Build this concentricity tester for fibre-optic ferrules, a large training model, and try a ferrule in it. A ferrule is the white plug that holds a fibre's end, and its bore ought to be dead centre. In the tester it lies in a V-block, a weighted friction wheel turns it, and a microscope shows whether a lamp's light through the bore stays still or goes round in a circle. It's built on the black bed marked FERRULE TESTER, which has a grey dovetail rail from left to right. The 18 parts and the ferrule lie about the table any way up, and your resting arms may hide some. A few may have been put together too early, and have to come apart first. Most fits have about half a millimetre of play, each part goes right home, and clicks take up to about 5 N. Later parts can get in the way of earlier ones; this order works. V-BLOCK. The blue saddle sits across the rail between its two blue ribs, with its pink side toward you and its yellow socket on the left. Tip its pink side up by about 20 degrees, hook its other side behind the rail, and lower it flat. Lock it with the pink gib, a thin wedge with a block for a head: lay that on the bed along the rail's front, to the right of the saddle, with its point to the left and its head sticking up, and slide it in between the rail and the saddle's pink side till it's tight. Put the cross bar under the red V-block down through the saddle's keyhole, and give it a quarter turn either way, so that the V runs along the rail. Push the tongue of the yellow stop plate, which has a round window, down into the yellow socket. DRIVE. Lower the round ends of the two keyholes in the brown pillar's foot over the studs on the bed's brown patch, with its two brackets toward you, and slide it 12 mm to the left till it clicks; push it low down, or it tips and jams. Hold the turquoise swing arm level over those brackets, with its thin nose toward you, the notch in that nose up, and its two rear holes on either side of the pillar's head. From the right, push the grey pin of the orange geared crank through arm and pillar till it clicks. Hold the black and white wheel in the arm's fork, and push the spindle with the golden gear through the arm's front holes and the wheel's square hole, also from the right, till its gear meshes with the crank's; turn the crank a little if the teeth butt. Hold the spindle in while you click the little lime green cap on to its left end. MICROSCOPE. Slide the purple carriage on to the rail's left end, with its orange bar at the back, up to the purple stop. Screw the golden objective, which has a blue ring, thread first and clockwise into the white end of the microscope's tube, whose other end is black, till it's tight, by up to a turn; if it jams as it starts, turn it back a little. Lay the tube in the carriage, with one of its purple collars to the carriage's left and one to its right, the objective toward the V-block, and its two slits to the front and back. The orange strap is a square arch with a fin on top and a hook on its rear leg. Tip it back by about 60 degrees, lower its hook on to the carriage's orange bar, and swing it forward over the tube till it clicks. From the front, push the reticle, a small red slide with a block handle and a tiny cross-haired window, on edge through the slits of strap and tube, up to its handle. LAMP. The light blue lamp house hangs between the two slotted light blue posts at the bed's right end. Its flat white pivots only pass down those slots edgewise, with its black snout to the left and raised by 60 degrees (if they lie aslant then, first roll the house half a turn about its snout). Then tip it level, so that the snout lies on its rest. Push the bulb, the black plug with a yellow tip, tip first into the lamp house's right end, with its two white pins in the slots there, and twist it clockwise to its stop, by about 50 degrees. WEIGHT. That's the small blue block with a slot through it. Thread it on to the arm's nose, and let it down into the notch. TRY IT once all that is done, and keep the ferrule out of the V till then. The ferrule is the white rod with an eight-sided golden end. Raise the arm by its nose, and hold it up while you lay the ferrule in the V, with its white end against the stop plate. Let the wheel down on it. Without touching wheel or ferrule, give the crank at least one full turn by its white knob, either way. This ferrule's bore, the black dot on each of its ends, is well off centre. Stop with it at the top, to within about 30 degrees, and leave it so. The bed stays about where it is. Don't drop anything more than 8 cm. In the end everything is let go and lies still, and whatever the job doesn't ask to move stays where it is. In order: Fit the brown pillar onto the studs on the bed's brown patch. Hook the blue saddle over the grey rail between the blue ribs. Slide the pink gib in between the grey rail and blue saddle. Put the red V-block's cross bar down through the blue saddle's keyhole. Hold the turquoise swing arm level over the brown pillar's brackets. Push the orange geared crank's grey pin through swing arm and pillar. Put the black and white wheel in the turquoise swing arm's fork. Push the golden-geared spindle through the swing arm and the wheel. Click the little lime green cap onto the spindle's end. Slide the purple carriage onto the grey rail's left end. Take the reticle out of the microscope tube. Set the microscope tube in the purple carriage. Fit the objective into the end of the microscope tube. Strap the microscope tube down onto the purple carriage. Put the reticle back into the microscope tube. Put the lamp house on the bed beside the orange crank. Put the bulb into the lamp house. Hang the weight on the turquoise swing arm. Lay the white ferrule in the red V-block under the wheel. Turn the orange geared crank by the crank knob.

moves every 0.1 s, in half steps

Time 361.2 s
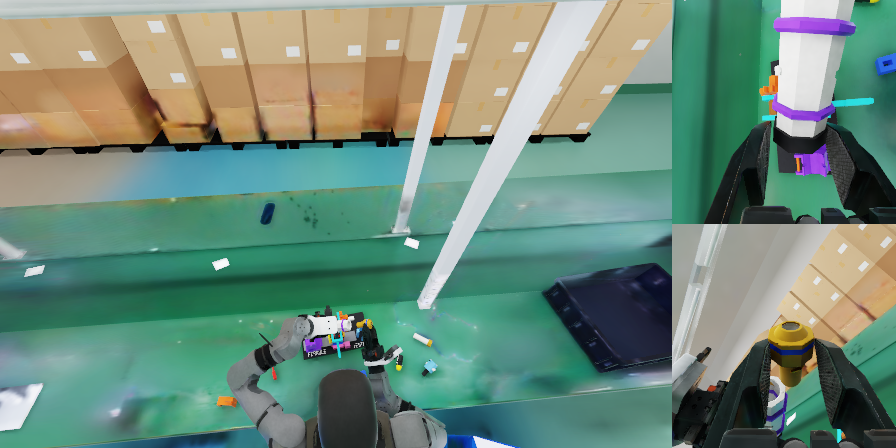C549 R525715334482457589552572546029e567743268 L496729335550579535510535407036e441702293

R488486493514494508490
R486484492516494509490
R486486492518492509490
R486486492516492509490
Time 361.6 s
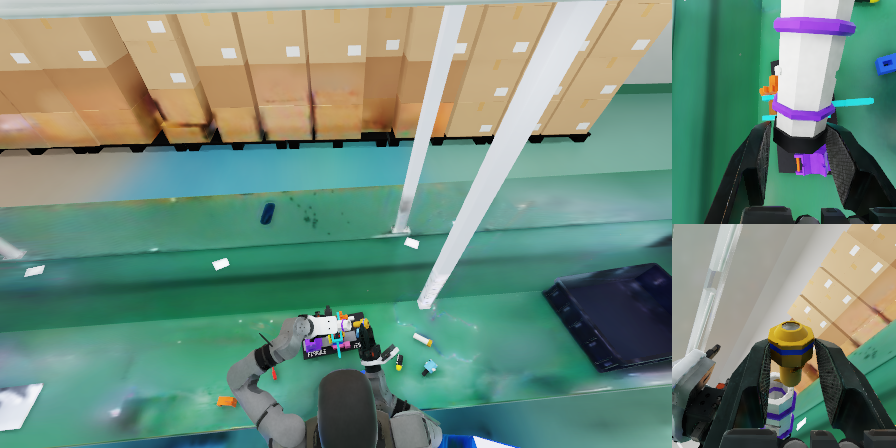C549 R522715334480451585547571552029e565745270 L496729335550579535510535407036e441702293

R489486492514494508490
R489484492516494509490
R490486493514496508490
R495486493511496506490
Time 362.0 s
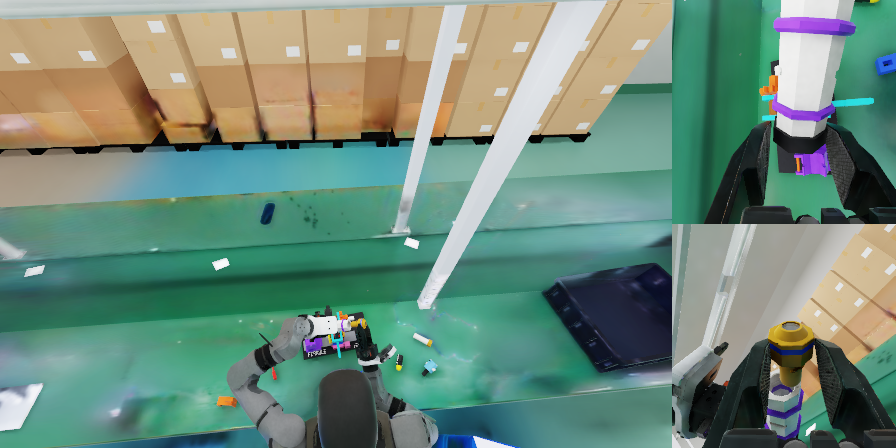C549 R520714334480446582544570557029e562745271 L496729335550579535510535407036e441702293

R499486493507498504490
R499486493505498503490
R499486493
R499484493
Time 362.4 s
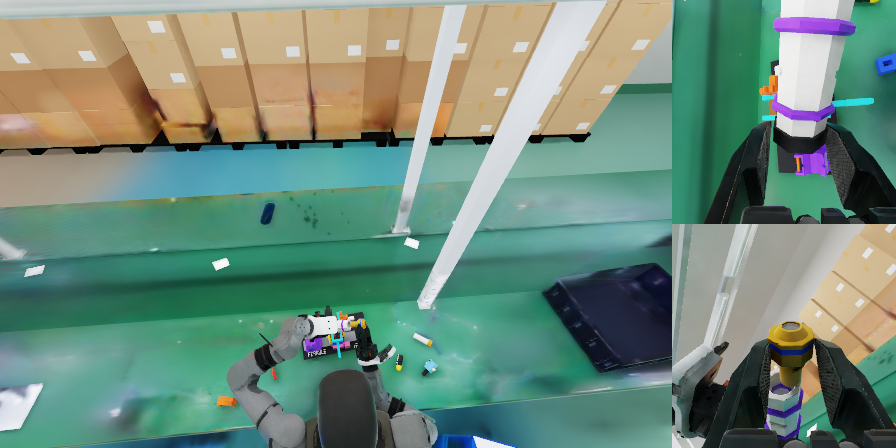C549 R520714334480445581543570557029e562746271 L496729335550579535510535407036e441702293

R499484493
R498488495
R499494497
hold
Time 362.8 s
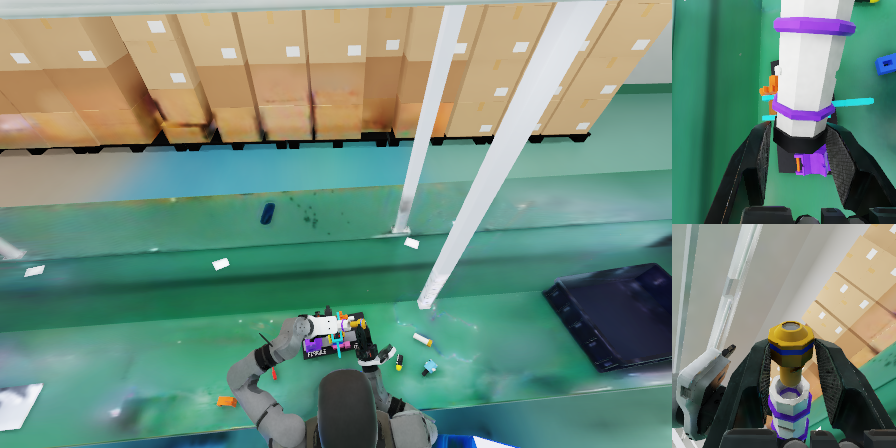C549 R520713333480444580542569559029e562746271 L496729335550579535510535407036e441702293

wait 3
R497502501
R492504502
R489506503
R492508502
R496506500
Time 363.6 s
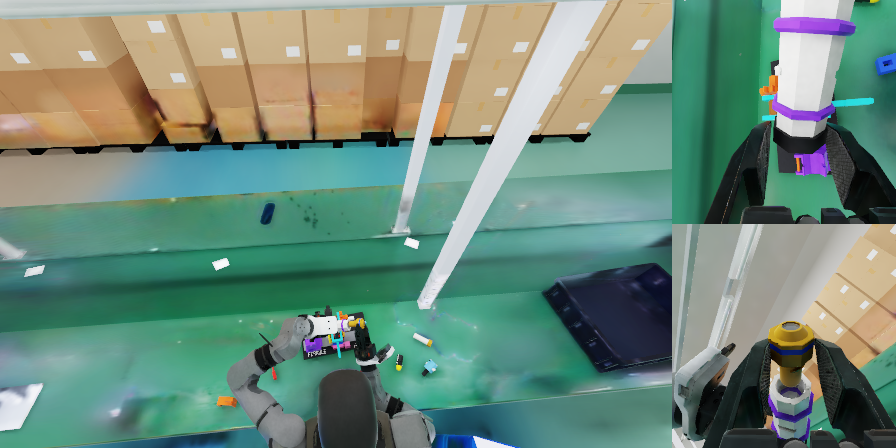C549 R519713333481443580543569559029e561746271 L496729335550579535510535407036e441702293

hold
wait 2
R496504500
R495506502
R490506501
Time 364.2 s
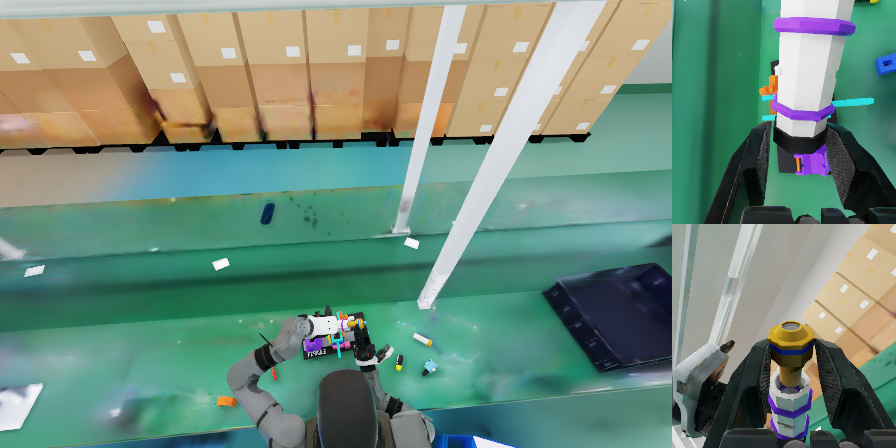C549 R518714333480444580543569559029e560746271 L496729335550579535510535407036e441702293

R490506501
R488506501
R487506502
R485508503
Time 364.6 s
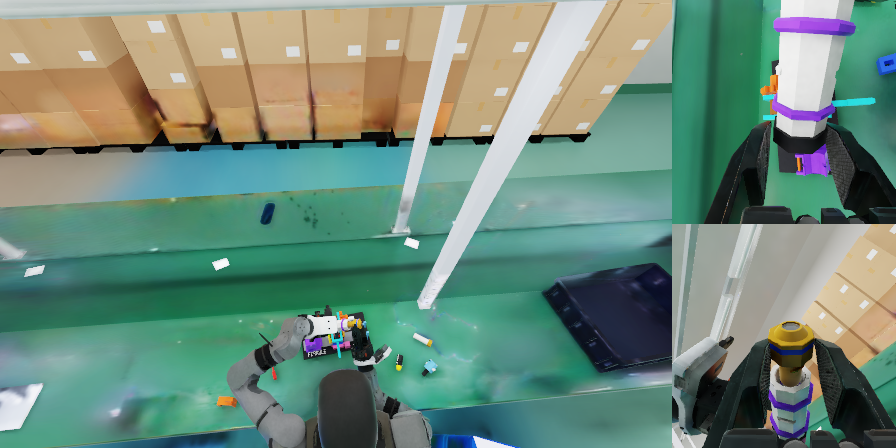C549 R517715333481443580543569559029e558747271 L496729336550579535510535407036e441702293

R485506503
R486508501
R486508501
R486506501
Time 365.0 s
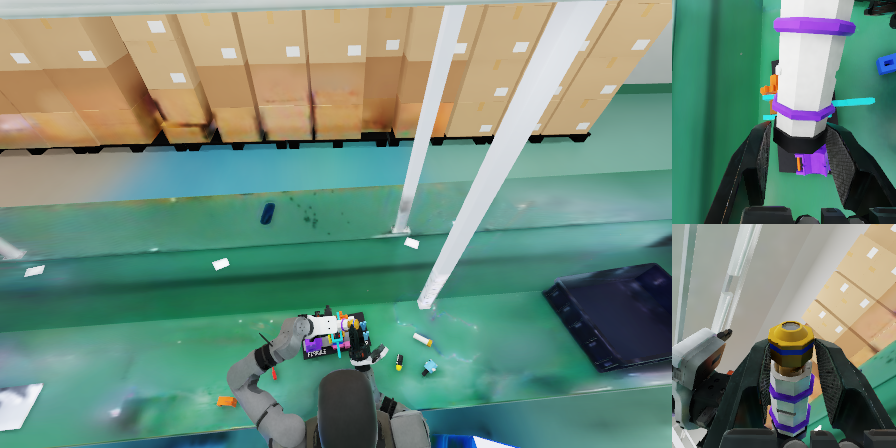C549 R514716334481443580543569559029e556747272 L496729336550579535510535407036e441702293

R490504501
R493504501
hold
hold
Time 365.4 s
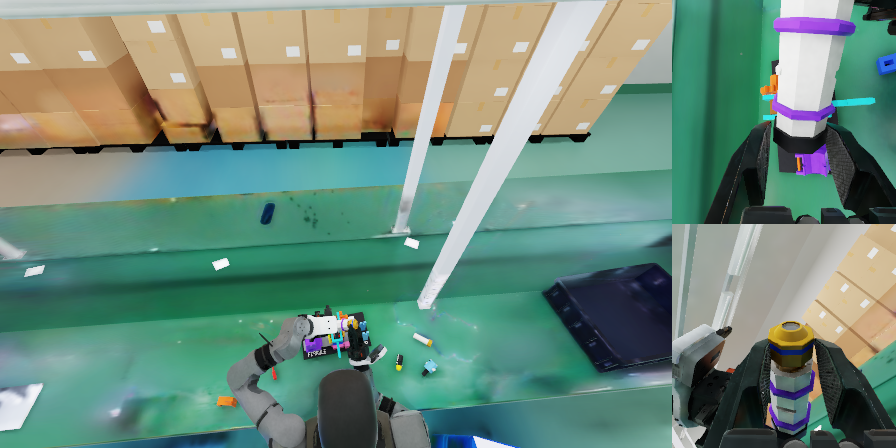C549 R514716334480443580543568559029e555748272 L496729336550579535510535407036e441702293

hold
R496502503
R496502503
R494504503
R491504504
R492504502
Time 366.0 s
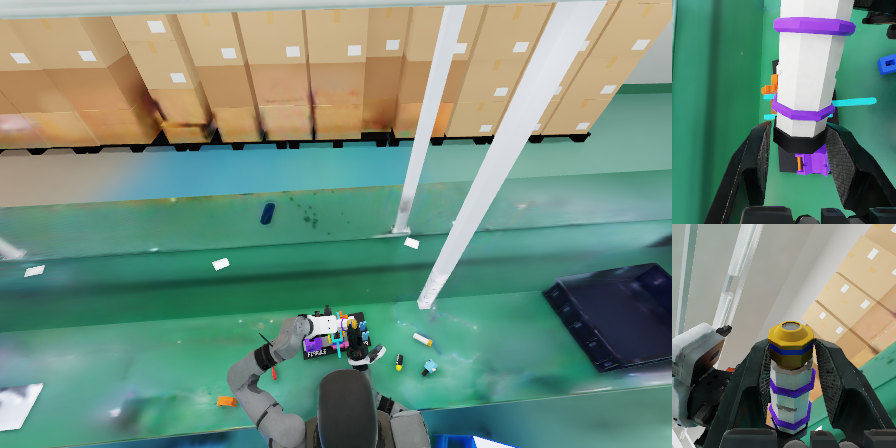C549 R513716334481443580543568559029e554748272 L495729336550579536511535407036e441702293

R495504502
R496502500
R495502502
R495502502
R496502500
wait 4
R500500500
hold
hold
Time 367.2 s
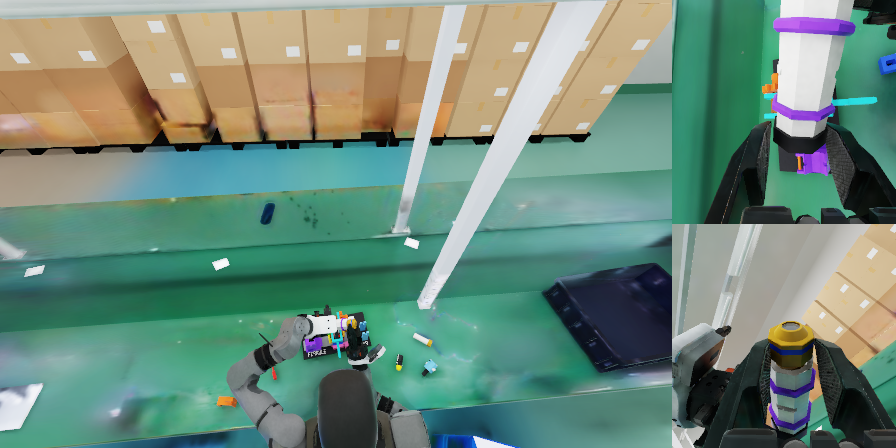C549 R513716334481443580543569559029e554748272 L495729336550579536511535407036e441702293

hold
hold
R500500500500500500514
R500500500500500500512
R500500500500500500510
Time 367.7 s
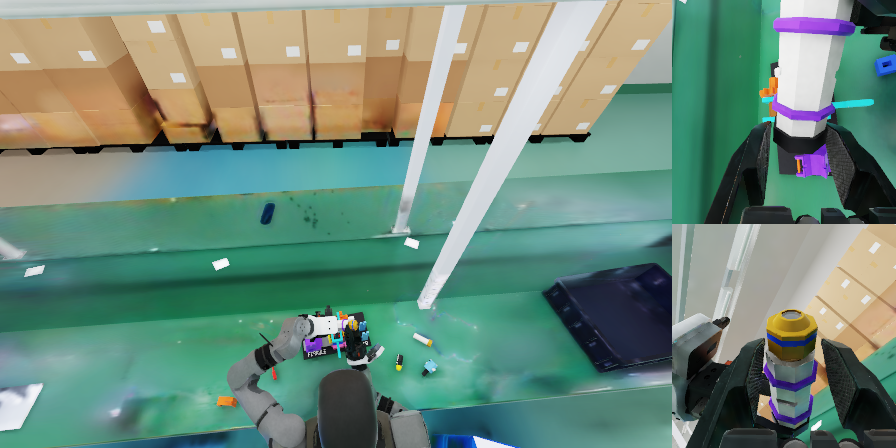C549 R511717334478444580543568559039e554748272 L496729335551579534509535407036e441702293

R509498500 L495500502
R509496500 L492500502
R506498501 L494500503
L496498503
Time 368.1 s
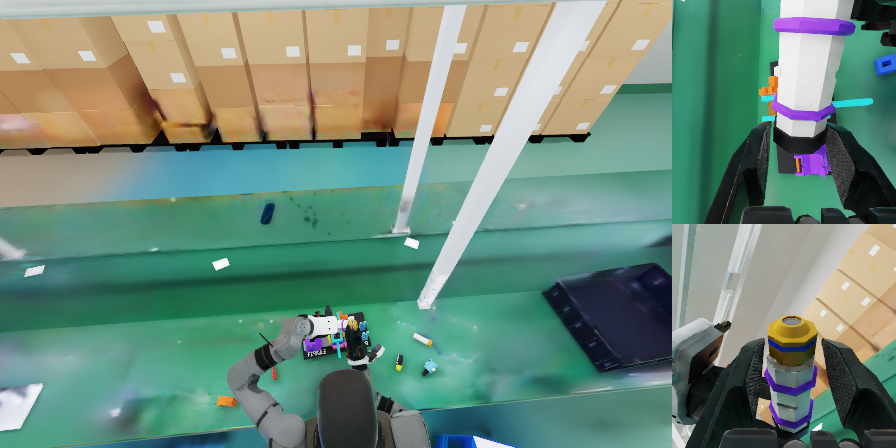C549 R512717334480444580543568559040e554748272 L496729335551579534509535407036e441702293

L496500503
hold
hold
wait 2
R504508488
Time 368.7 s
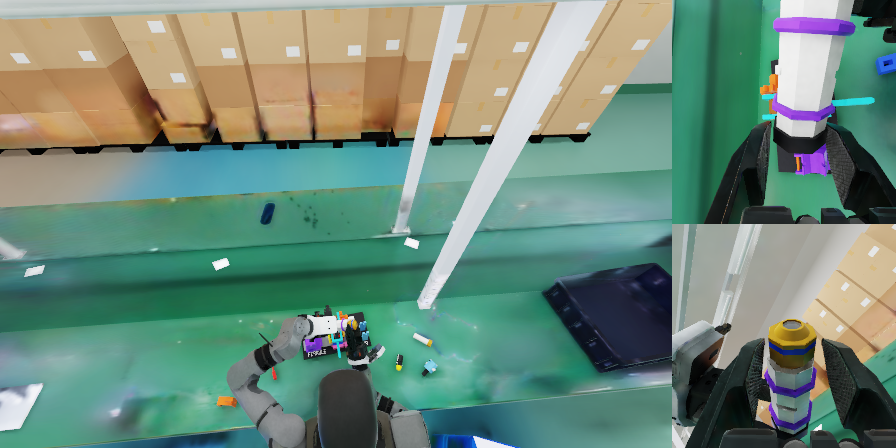C549 R513717334480444580543569559040e554748272 L496729336550579535510535407036e441702293

R507516479
R507516470503500499500
R506512467506500497500
R509502471512500486509
